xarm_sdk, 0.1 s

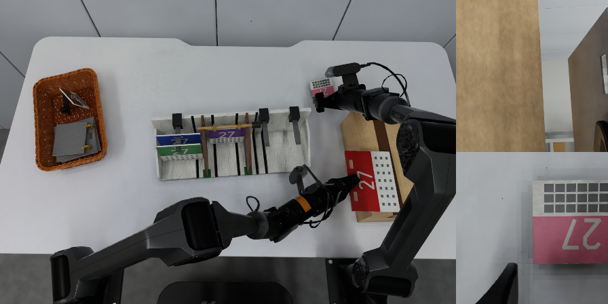R 501 -311 49, 58 14 -80, 23 -97 0, 96. L 218 -300 134, 49 -87 -2, 0 -3 100, 5. Camera -5 3 877, 37 -1 -93, 0 -100 1
right.set_servo_cartesian([501.3, -310.6, 49.0, -179.8, -36.6, 12.9])
right.set_gripper_position(822)
left.set_servo_cartesian([218.2, -300.0, 133.5, 91.4, -0.9, 29.5])
left.set_gripper_position(39)

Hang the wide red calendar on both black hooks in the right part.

right.set_servo_cartesian([501.1, -310.6, 48.9, -179.8, -36.6, 13.0])
right.set_gripper_position(828)
left.set_servo_cartesian([242.9, -280.3, 156.2, 97.4, -9.4, 28.0])
left.set_gripper_position(0)
